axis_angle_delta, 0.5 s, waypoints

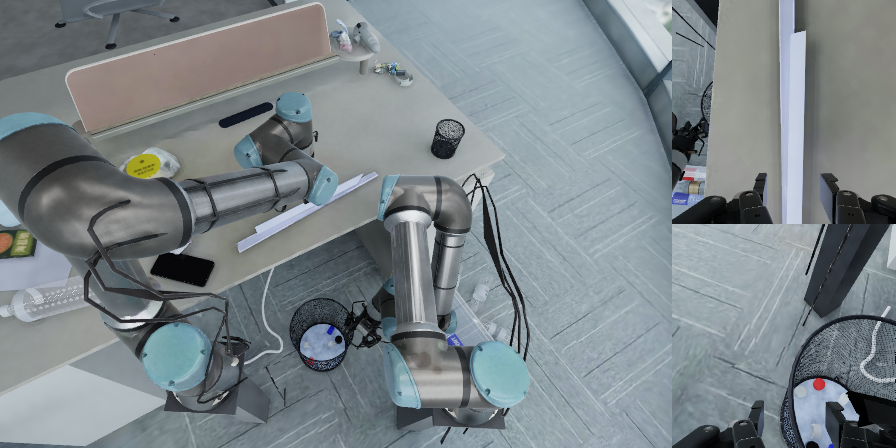R 211 -61 332, -33 39 -86, 61 78 11, 54. L 473 116 849, 0 -1 -100, 80 60 0, 46. Camera -154 11 1708, 53 1 -85, 5 -100 2

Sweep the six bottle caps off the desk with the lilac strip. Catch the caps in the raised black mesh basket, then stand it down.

right position: 0.4 -0.4 0.9; rotation: -0.96 -0.07 0.28 0.3; gripper: 5.3
left position: 0.0 0.0 1.0; rotation: -0.45 -0.48 -0.75 0.2
